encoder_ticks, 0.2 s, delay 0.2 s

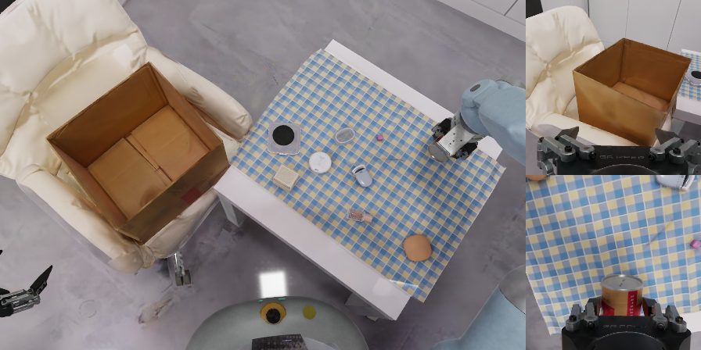R joints -108 -64 21 88 28 19 -23, 488 -464 87, 10 -15 -98, 82 57 0, 56. L joints 132 -51 -111 -122 -55 33 50, 294 454 257, 75 -32 -59, -38 -93 2, 104. Camera 171 18 1075, 28 -3 -96, -10 -99 0
818,1322,2286,3048,2362,2266,1783,56,3553,1470,782,665,1421,2420,2611,104

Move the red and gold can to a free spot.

833,1312,2294,3105,2479,2171,1744,15,3553,1470,782,665,1421,2420,2611,104
